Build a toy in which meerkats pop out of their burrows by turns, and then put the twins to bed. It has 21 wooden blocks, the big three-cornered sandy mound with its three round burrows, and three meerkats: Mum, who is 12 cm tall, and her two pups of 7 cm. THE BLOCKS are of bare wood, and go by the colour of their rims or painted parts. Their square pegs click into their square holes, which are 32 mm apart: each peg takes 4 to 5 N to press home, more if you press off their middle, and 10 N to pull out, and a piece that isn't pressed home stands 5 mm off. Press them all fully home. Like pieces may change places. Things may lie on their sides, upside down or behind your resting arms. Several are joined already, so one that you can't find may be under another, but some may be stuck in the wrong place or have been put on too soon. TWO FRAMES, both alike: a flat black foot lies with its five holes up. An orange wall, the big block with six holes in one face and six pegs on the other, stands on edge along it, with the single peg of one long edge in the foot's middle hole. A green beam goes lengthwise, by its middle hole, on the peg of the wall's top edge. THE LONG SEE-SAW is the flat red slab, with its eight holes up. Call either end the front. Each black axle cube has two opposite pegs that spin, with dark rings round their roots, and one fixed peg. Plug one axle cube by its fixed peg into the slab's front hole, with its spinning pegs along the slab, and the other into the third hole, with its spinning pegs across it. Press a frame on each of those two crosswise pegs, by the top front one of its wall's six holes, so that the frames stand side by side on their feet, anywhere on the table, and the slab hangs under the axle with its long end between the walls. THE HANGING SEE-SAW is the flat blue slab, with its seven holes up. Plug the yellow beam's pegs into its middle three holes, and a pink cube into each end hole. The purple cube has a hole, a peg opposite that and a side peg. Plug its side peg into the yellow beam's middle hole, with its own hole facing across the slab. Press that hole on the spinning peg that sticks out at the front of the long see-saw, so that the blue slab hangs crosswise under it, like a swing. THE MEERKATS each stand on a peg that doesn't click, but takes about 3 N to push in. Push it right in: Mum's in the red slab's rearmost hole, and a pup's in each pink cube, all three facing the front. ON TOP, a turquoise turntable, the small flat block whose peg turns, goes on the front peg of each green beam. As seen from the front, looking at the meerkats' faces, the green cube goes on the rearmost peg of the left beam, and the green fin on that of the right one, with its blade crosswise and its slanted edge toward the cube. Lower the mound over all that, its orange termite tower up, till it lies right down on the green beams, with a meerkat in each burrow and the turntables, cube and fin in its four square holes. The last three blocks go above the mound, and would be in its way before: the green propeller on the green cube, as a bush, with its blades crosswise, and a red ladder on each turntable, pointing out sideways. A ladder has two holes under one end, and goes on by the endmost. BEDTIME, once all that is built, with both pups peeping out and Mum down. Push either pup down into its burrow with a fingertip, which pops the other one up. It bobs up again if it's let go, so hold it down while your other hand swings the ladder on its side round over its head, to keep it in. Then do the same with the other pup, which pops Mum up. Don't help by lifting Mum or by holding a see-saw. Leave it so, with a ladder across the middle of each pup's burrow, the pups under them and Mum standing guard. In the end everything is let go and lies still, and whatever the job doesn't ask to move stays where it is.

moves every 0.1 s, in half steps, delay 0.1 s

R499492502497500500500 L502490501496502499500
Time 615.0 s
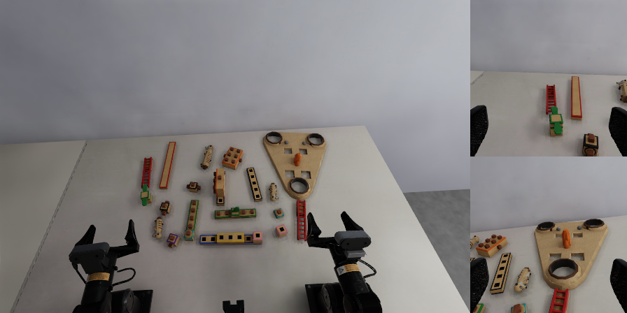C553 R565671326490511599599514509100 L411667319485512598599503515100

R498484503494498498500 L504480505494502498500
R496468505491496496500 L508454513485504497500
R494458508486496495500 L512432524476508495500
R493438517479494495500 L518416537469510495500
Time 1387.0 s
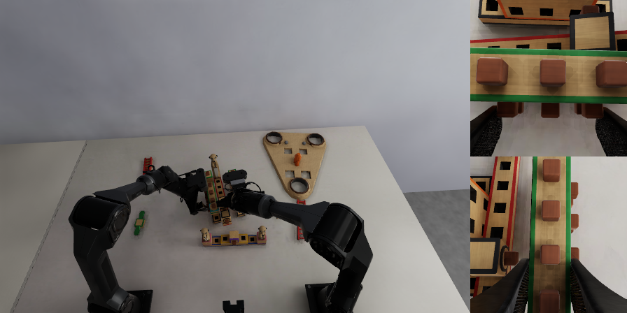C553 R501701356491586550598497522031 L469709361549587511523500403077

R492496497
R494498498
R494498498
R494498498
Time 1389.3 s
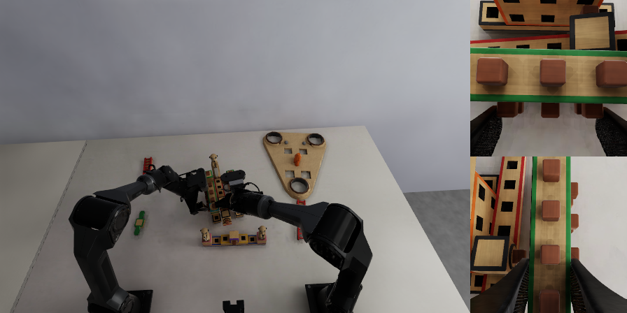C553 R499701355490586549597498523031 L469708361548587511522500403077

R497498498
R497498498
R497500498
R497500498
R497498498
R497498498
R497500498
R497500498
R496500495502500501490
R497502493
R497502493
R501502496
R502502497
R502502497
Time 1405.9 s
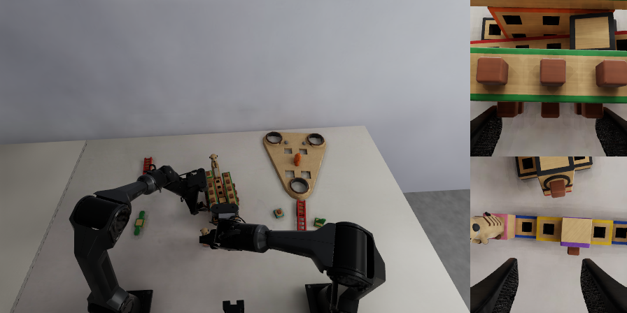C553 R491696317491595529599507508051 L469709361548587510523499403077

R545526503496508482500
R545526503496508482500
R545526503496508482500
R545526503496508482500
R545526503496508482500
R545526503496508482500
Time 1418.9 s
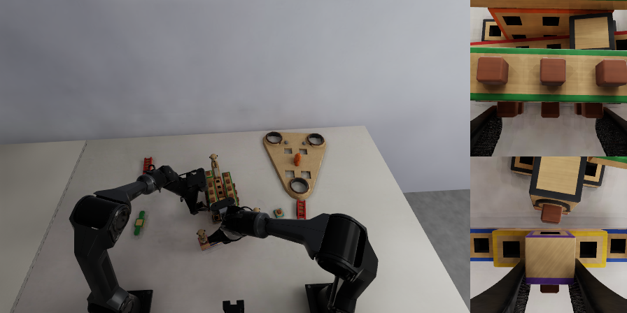C553 R495704324492597521592500538031 L469709361549587511522499402077

hold
hold
hold
hold
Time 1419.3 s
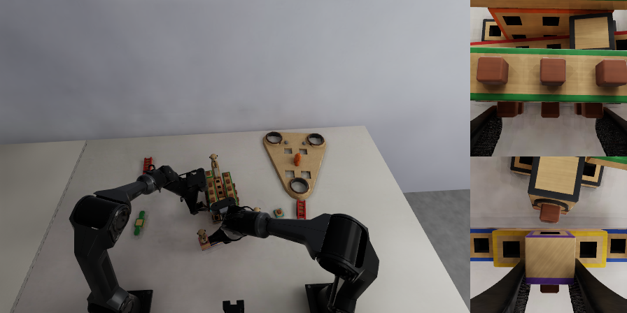C553 R495704324491597521592500538031 L469709361549587511522499402077

hold
hold
hold
R499502504499500502490
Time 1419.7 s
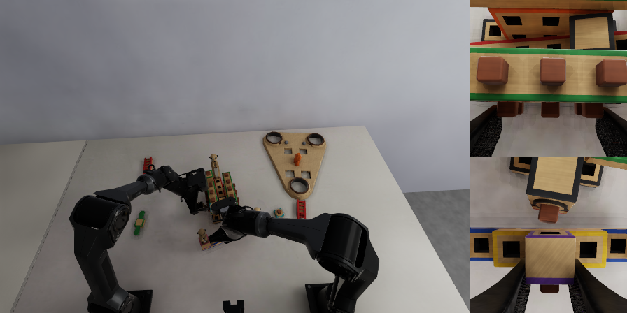C553 R496704324491597520592500538031 L469709361549587511522499402077

R499504509
R499504512 L500500497
R496502512 L501500496498502499490
R495502511 L502502494
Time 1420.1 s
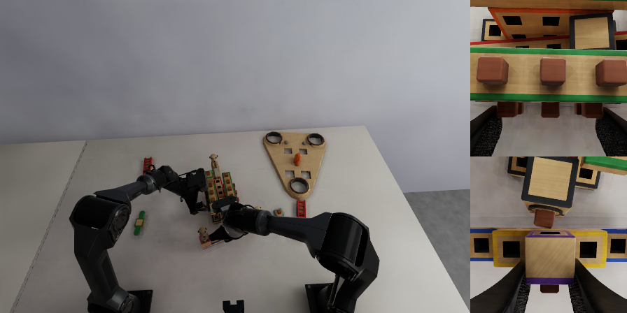C553 R496704325491598520592501538031 L469709361549587510522499402077

R493502510 L503500492
R493504507502500501490 L503500492
R493502507 L502500494
R490500507 L501500496
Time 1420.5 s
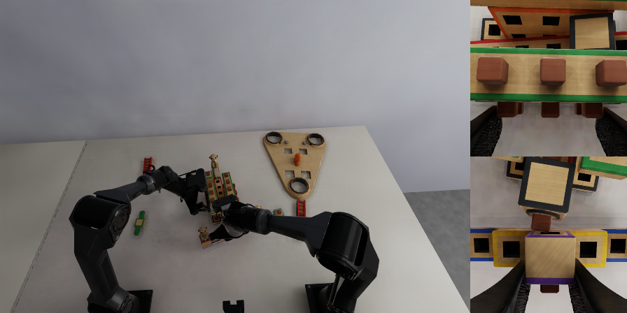C553 R496704326490598520592501538031 L469709361549587510523499403077

R487498508 L501500496
R484496508503498502490 L501500496
R481494509 L501500496
R479492509505498504490 L501500496
R476490512505498506490 L501500496
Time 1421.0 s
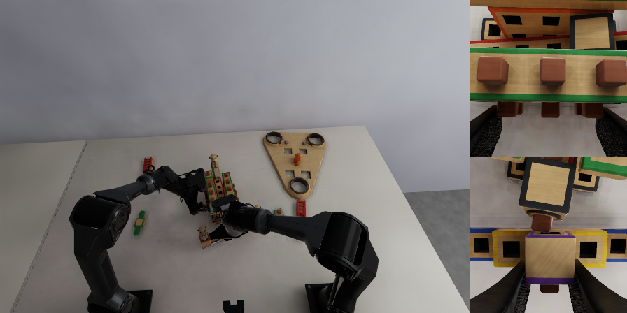C553 R496704326490598520592502538031 L469709361549586510523499403077

R476490512505498506490 L504502495
R474488516505498506490 L504502495
R474488516505498506490 L504502495497502500490
R476490517507498507490 L503502492
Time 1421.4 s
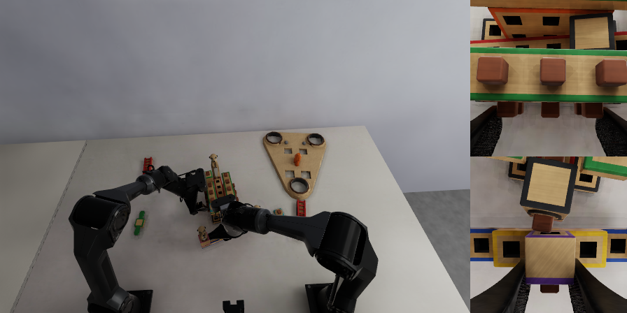C553 R495704326490598520592501538031 L469709361549586511523499403077

R476490517507498507490 L505502494
R476490517507498507490 L505502494
R476490517507498507490 L505502494
R476490517507498507490 L505502494
R476490517507498507490 L505502494
R478490516507498507490 L505502494
R479490515505498506490 L506502492
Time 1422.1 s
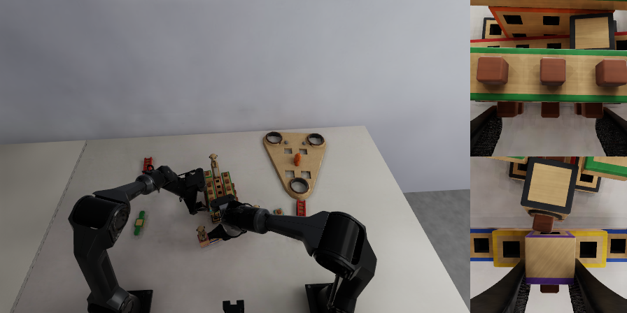C553 R494704326490598520593502538031 L468709361549586511523499403077

R483490513505498506490 L507502493
R483490513505498506490 L507502493
R486490512505498506490 L509502491
R486490512505498506490 L507502490
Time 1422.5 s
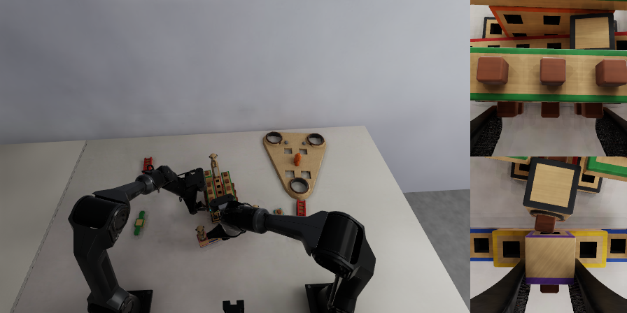C553 R494704326490598520593502538031 L468709361549587511523499403077

R486490512505498506490 L507502490
R486490512505498506490 L507502490
R486490512505498506490 L507502490
R486490512505498506490 L507502490
R487490511505498506490 L506502492
R487490511504498505490 L506502492
R487492511504498505490 L506500492
R487492511504498505490 L506502492
R489492509504498505490 L506502492
R489492509504498505490 L506502492
R489492509504498505490 L506502492
R489492509504498505490 L506502492
R489492509504498505490 L506500492
R489492509504498505490 L506500492
R489492509504498505490 L506500492
R491496506506500505490 L504500495
R490502503508502506490 L503500500500502500490
R493506500508504506490 L502498501
R496506499506504505490 L502498501500500500490
R499504494
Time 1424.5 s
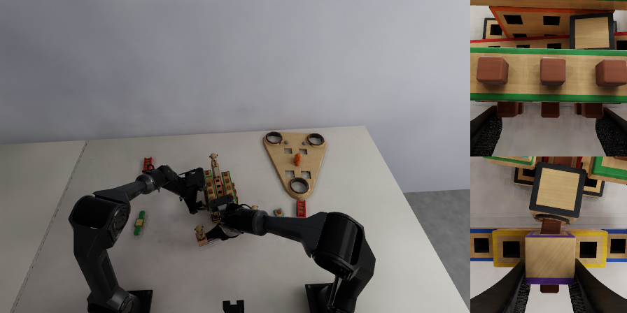C553 R493704327489597523593502537031 L468708362549587511523500403077

R501500491
R503500492
R503500492
R503500492
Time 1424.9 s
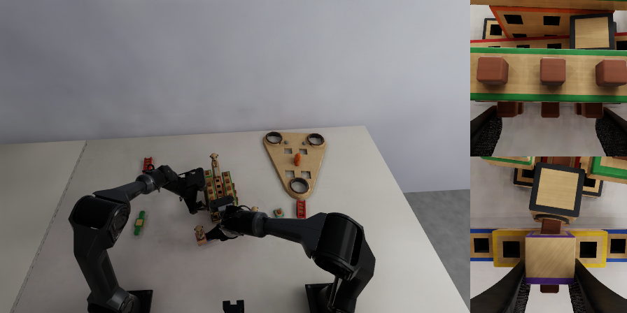C553 R493705327489596525594502535031 L468709362548587511523500403077

R503500492
R503500492
R505500494
R504500495
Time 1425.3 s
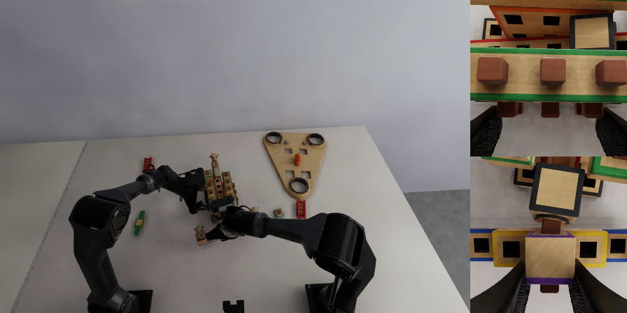C553 R493705327488596525594502535031 L468709362548587511523500403077

R502500497
R502500497
R502500497
R502500497
R502500497
R502500497
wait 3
R504504495 L499502502
R506508495501500496490
R506508495 L499502502503500500490
R505508496 L498502503
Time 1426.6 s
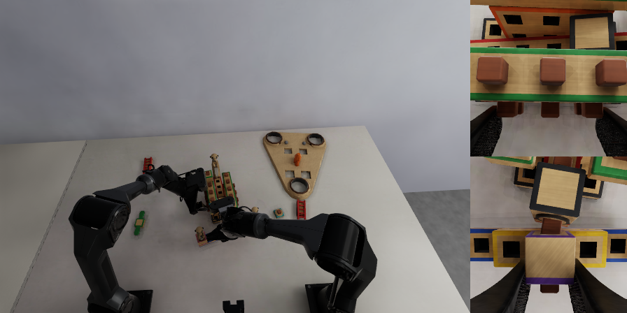C553 R493705326488596526593502536031 L469709361549587510522499403077

R505508496 L498502503
R505508496 L498502503
R505508496 L498502503
R505506496 L498502503
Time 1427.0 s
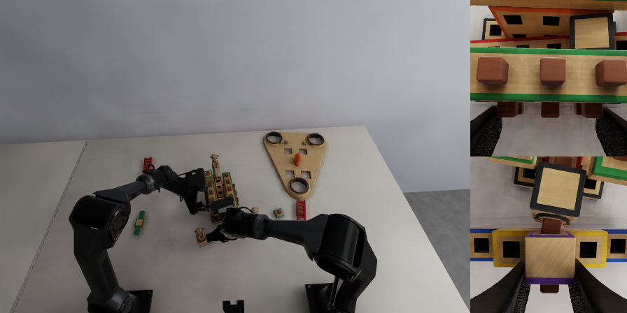C553 R493705326488596526593501537031 L469709361549587510522499402077

R506506499 L498502503
R504506498 L498502503
R504506498 L495502504
R504506498 L495502504
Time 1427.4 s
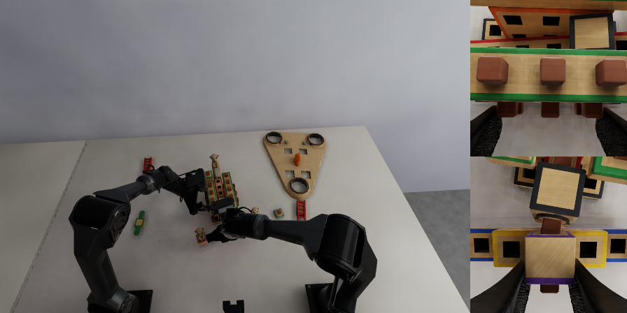C553 R493705326489596526593501536031 L469709361549586511522499402077

R504506498 L496500505
R504506498 L498500503
R504506498 L496500505
R504506498 L496500505
R504506498 L498500503
R504506498 L496500505
R504504498 L495500504
R504504498 L498500503
R503504500 L496500505
R506508495500500500490 L496500502504498501490
R509512491503500500490 L496500502506498502490
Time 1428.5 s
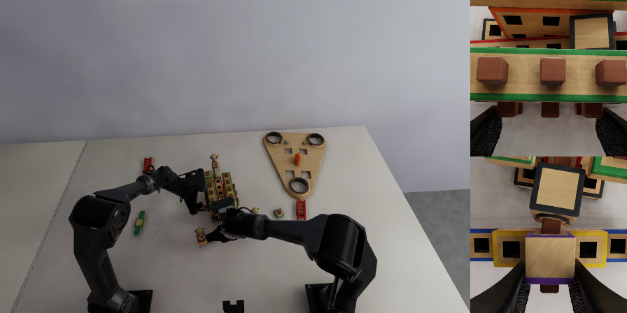C553 R493705326489596526593501536031 L469709361549586511522499402077

R509512491 L496498502506498502490
R511510488503500500490 L498496503508500503490
R515512486503500500490 L498496503508500503490
R516512484 L498496503508500503490
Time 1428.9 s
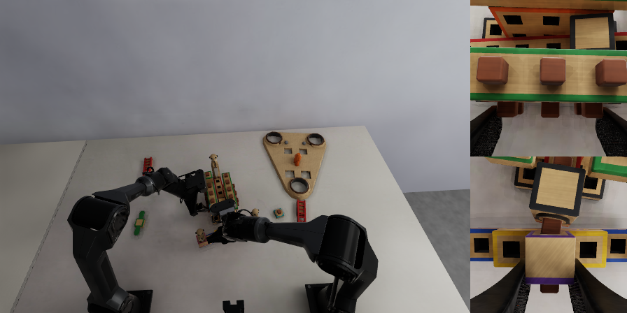C553 R493706326487595529593502537031 L469709360549586512523501403077

R515512486 L498498503508500503490
R515510486 L498498503506500502490
R514510488496502495490 L496498505
R514510488496502495490 L498498506
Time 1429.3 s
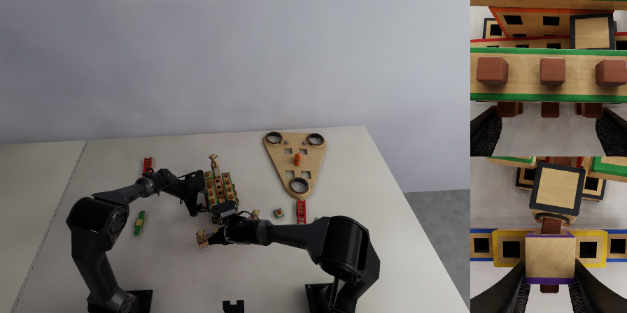C553 R493706325485594531593502537031 L469709360549586514523502403077

R514510488496502495490 L498500506
R514510488496502495490 L496500505
R514510488496502495490 L498498506
R514510488496502495490 L498498506
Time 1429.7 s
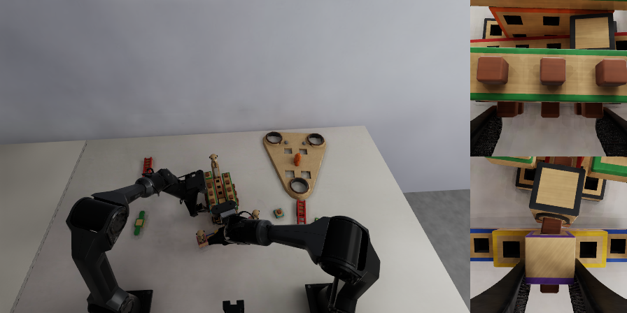C553 R493707325485594531593503537031 L469709360549586514523502403077

R514510488496502495490 L496498505
R514510488496502495490 L496500505
R514510488496500495490 L498500506
R515510489496500495490 L496498505
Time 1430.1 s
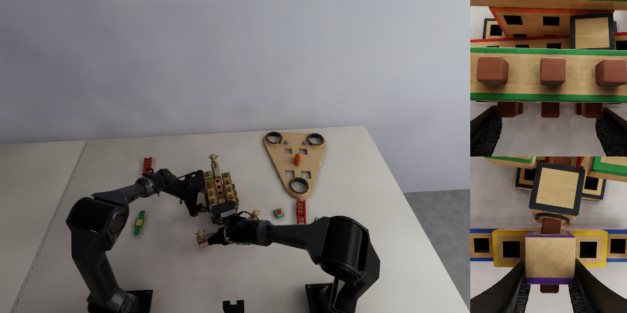C553 R493707325485594531593503537031 L469709360549586514523502403077

R514508488496500495490 L496498505
R514508488496502495490 L498500506
R515510489496502492490 L496500505
R515508489491500491490 L496500505
R518506488488500489490 L498500506
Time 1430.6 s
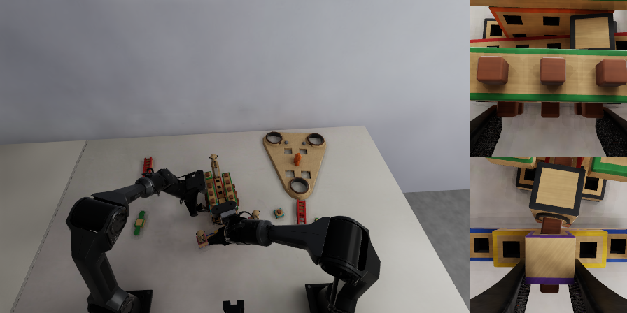C553 R493707325485594531593503537031 L469709360549586514523502403077

R518506488488500489490 L498502506
R518508488490502490490 L498502506502500504490
R517510487491502491490 L498502506
R517512487493502493490 L498502506
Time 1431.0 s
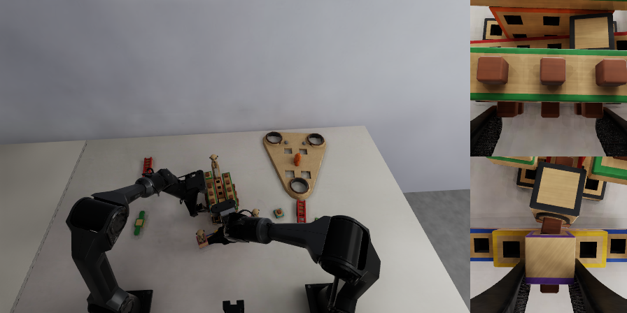C553 R493706325486595529592503538031 L469709360549586514523502403077

R517512487493502493490 L498502506
R517512487493504493490 L498502506
R517512487493504493490 L498500506
R517512487493504493490 L498502506
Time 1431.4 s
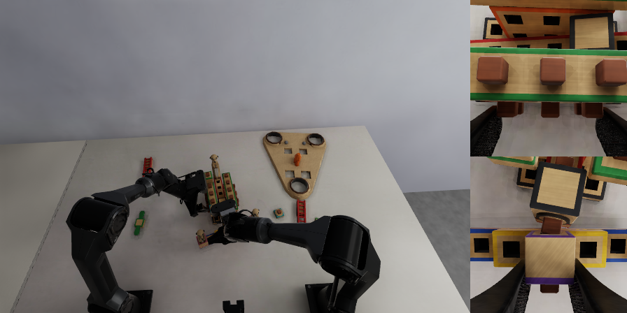C553 R493706325486595528592503538031 L469709360549586514523502403077

R517512487493504493490 L498500506
R517512487493504493490 L498502506
R515510489494502491490 L498502506
R514510491494502491490 L496502505
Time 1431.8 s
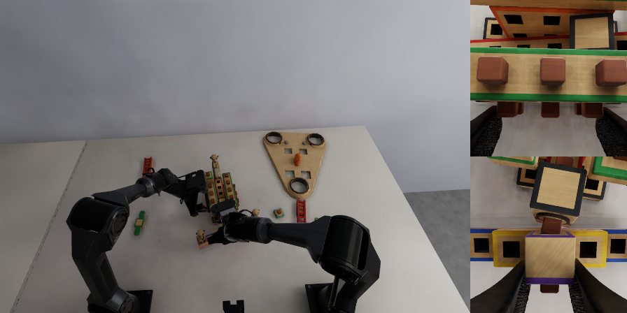C553 R493706325486595528593503538031 L469709360549586514523502403077

R513510492496502492490 L496502505
R511506498 L495502506
R510502500 L491502509
R510502500 L491502509
